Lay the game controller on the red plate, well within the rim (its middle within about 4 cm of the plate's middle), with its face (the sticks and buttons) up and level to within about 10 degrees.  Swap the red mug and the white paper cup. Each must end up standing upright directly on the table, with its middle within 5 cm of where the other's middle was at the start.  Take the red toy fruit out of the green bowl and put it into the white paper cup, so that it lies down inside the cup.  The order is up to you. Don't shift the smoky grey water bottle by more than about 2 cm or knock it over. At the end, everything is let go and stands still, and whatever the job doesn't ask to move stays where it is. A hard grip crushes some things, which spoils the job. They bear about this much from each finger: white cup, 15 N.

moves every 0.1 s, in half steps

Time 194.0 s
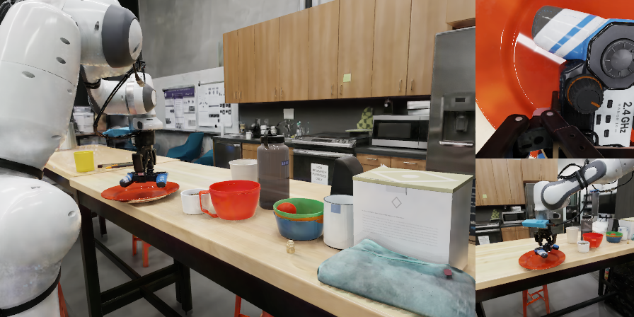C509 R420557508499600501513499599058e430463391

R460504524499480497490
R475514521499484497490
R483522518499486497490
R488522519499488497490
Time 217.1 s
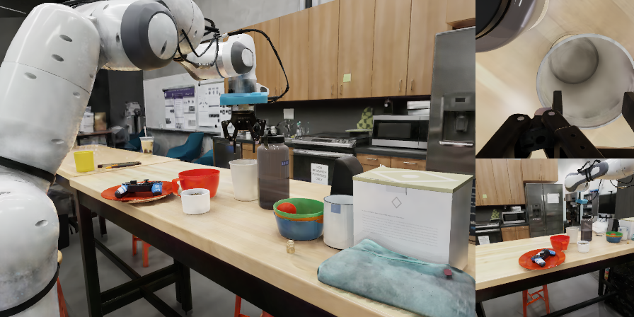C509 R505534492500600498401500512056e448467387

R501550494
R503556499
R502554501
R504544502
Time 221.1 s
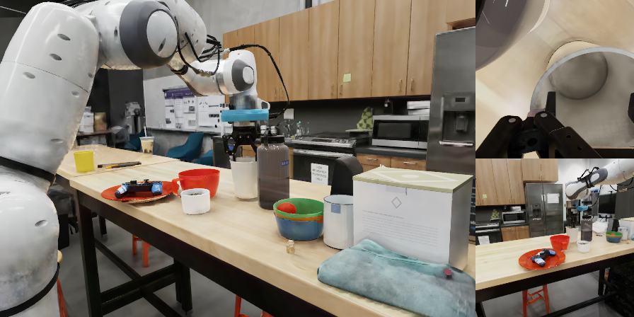C509 R505545491500600500401500513065e448466386

R496466498
R496474498
R496478498
R496478498
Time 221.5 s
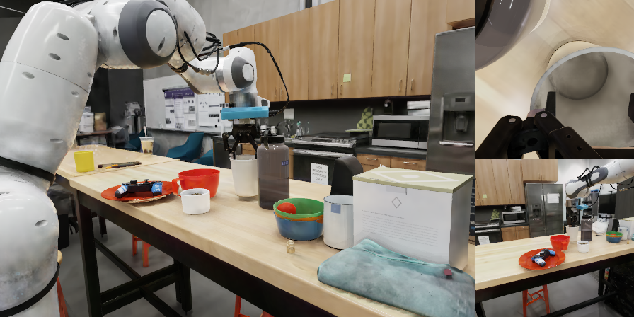C509 R505543491500600499401500513065e448466386

R496480498
R498486499
R498492499
hold
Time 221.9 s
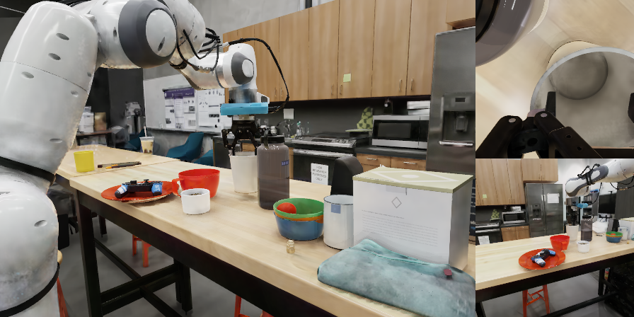C509 R505541491500600499401500513065e448466386

hold
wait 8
R499454497
R498406495500502500500
R499360493
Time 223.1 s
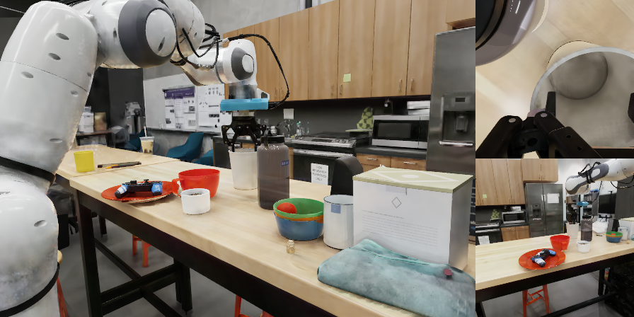C509 R505535490499600499401500513065e448466386

R499330493503504499500
R498322495
R498326499500504500500
R495338493
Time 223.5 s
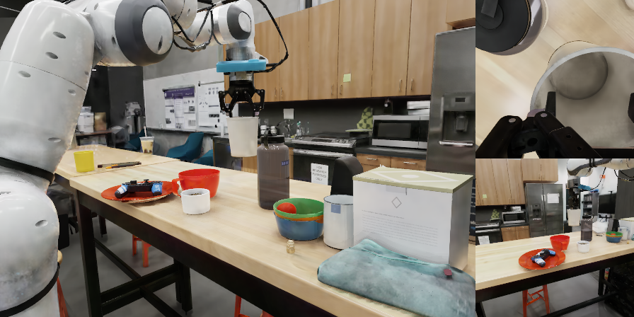C509 R503508487499600499401499514065e447465386

R497350489500506500500
R497400471501516498500
R495444454501526498500
R489476435499536497500
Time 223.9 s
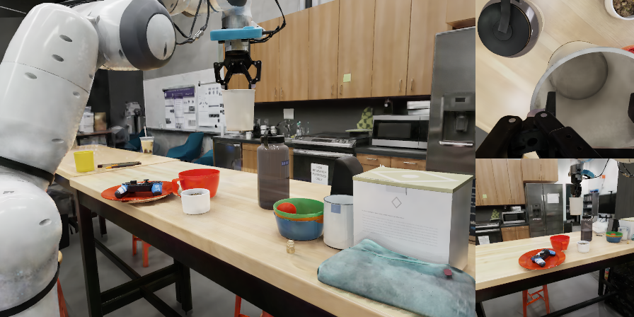C509 R501492483499600500401499517065e447466388

R485492442498532499500
R479506428497532496500
R476518422498536495500
R472530411498540495500
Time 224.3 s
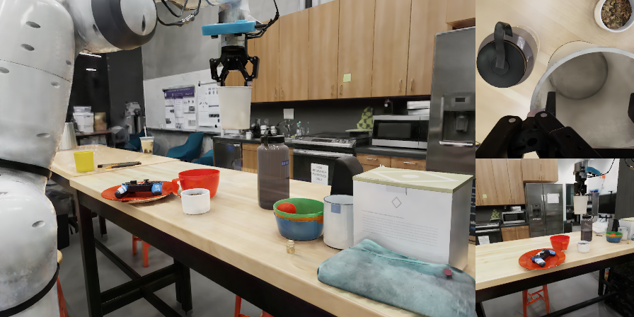C509 R498491473497600499405497530065e441460379

R478528425501534494500
R483550434501526494500
R487570443501522494500
R489592449501520494500
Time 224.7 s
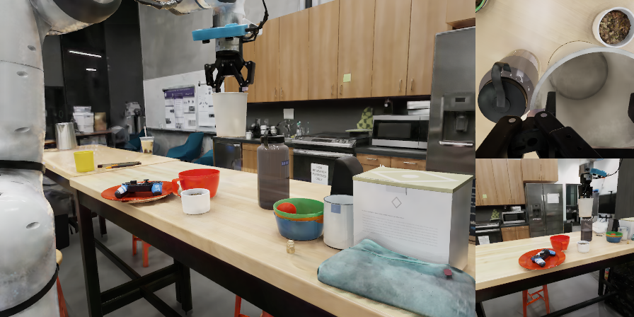C509 R494496465497600498408498539065e432454370

R493580458503518495500
R493582462503518495500
R494582465504518493500
R494588465504518493500
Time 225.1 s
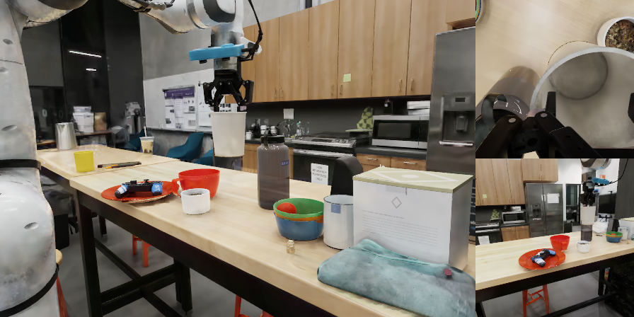C509 R493507461497600497410498543065e427452365

R495572470506516494500
R495574470506516494500
R497576471506516494500
R496584469506516494500
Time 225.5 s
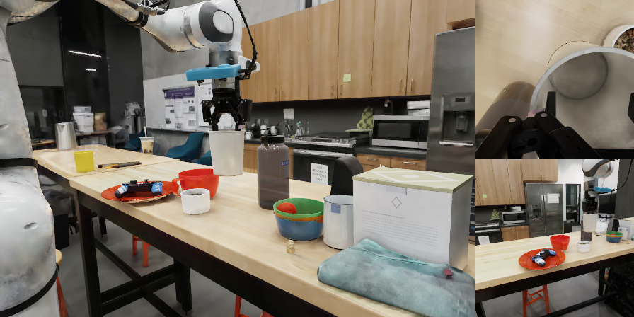C509 R491521457497600497412499547065e423451361

R498570474505514496500
R498572474505514496500
R499568477506516494500
R498566478506516494500
